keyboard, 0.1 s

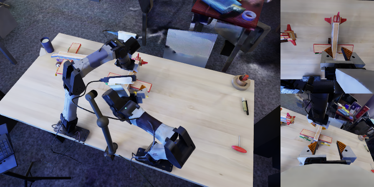R -39 808 537, 24 41 88, 95 -29 -12, 95. L -66 855 706, 11 94 32, 95 -1 -32, 50. Camera 1037, 0 85 53, 100 0 0

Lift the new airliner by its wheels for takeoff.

esc
